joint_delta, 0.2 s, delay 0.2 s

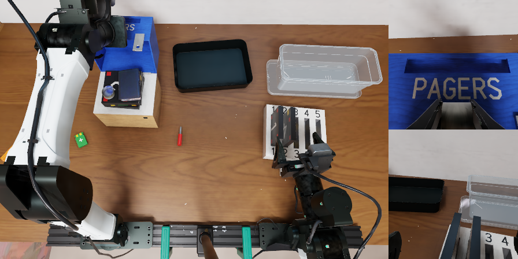R joints 6 1 1 -5 -1 -3, 243 -227 180, 99 10 -9, 10 -99 6, 91. L joints -2 104 101 -42 2 0, 505 241 277, 72 -2 -69, -3 -100 0, 22. Camera 62 33 786, 32 0 -95, 1 -100 0

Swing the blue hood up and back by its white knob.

L497562577484497497495
